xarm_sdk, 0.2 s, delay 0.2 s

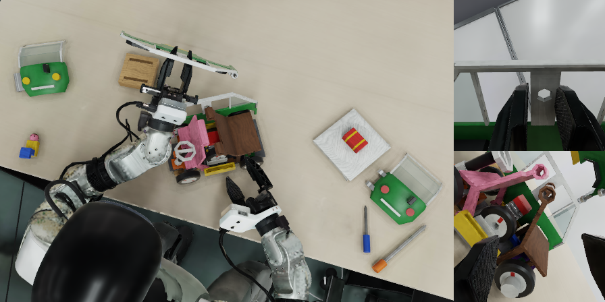R 267 -70 99, 65 75 -9, 49 -33 81, 69. L 380 79 268, 84 -2 55, 20 -92 -34, 20. Camera 55 -128 928, 28 11 -95, 36 -93 0
right.set_servo_cartesian([267.0, -69.9, 98.6, 96.2, -35.6, 135.5])
right.set_gripper_position(716)
left.set_servo_cartesian([379.8, 79.1, 267.7, -31.8, -49.7, -142.1])
left.set_gripper_position(208)

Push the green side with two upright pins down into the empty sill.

right.set_servo_cartesian([267.0, -70.0, 98.7, 96.2, -35.7, 135.5])
right.set_gripper_position(723)
left.set_servo_cartesian([349.1, 32.9, 262.8, -33.3, -43.4, -141.2])
left.set_gripper_position(0)
